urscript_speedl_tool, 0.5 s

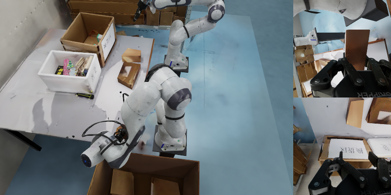R -95 857 1357, -49 87 4, -13 -3 -99, 69. L -128 1052 434, 43 64 64, -30 76 -57, 43. Camera 1256, 0 83 56, 100 0 0

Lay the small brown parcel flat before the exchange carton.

speedl(in_tool([0.016, -0.028, 0.050, -0.63, -0.03, 0.06]), a=5) # right
rq_move(55) # right
speedl(in_tool([-0.165, -0.140, 0.174, 0.47, -0.06, 0.03]), a=5) # left
rq_move(243) # left
